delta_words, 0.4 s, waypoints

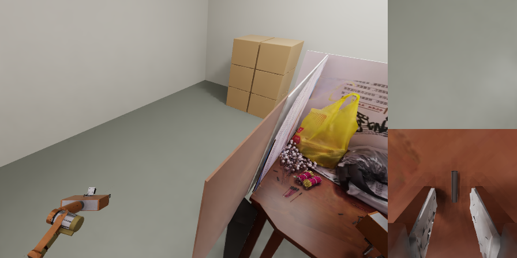R 619 732 268, 0 100 1, 27 1 -96, 19. L -452 778 535, 1 68 73, 100 -2 0, 84. Base. Camera 753, 0 58 82, 100 0 0

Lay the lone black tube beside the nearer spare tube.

R down 6 ccw 1 close 1 L right 0 B500500500
